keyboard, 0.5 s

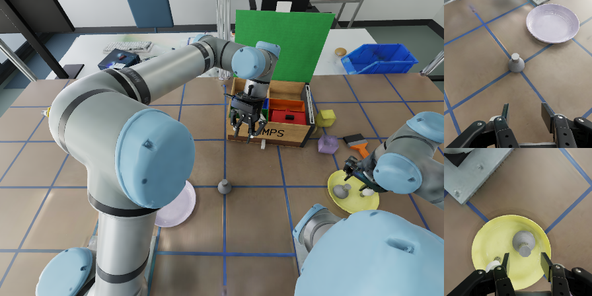R 446 643 274, 0 100 0, -70 0 71, 50. L 61 593 439, -23 87 -43, -83 6 56, 50. Camera 750, -2 83 55, 100 2 0

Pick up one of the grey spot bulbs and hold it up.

L> a42 f23 s73 k6 e7 j7 x1
